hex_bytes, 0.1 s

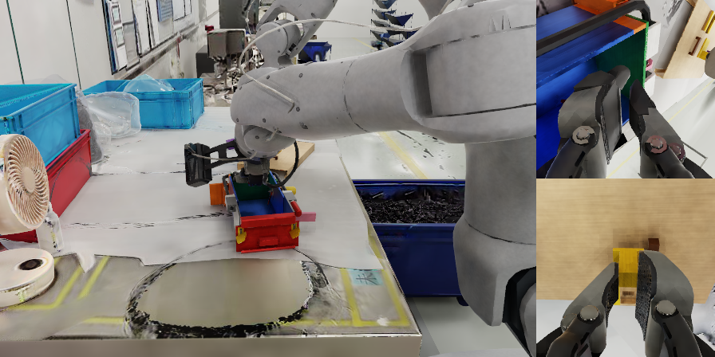R 21 346 1074, 1 100 0, -38 0 -93, 12. L -35 321 820, -14 67 73, -13 -75 65, 0. Camera 400, 0 38 93, 100 0 0

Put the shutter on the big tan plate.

7F38038277FD8097FAFFF800800800800800800FFF
